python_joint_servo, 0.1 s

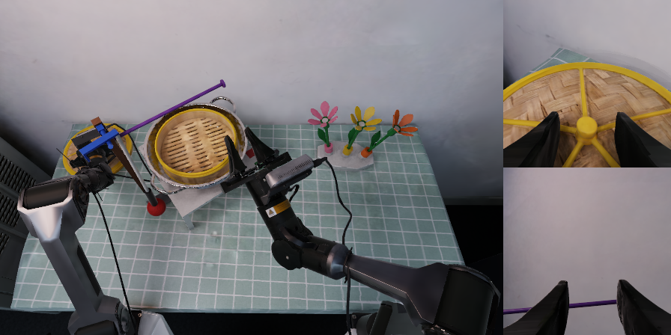R joints 59 87 -48 30 -65 -23, 306 10 394, 80 45 39, 51 -86 -6, 33. L joints 17 130 -68 -24 -33 12, 523 502 52, 77 47 -43, 52 -85 0, 39. Camera -17 -15 849, 50 1 -87, 1 -100 0
right.servo_j([1.035, 1.513, -0.830, 0.516, -1.134, -0.407])
right.gripper.move(0.033)
left.servo_j([0.291, 2.268, -1.181, -0.418, -0.581, 0.202])
left.gripper.move(0.039)

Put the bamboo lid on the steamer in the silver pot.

right.servo_j([0.965, 1.431, -0.801, 0.514, -1.070, -0.422])
right.gripper.move(0.034)
left.gripper.move(0.040)
